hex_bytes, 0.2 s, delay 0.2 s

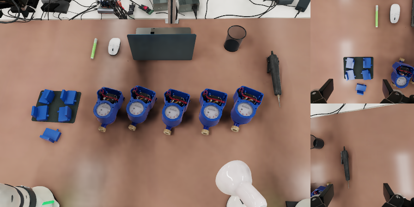R 654 490 580, -1 99 12, 99 3 -16, 86. L -493 524 580, 3 100 -1, 100 -3 -7, 86. Camera 957, -5 90 43, 100 5 0

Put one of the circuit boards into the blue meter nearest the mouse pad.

80080080080080080000C76981D9BC800800800000
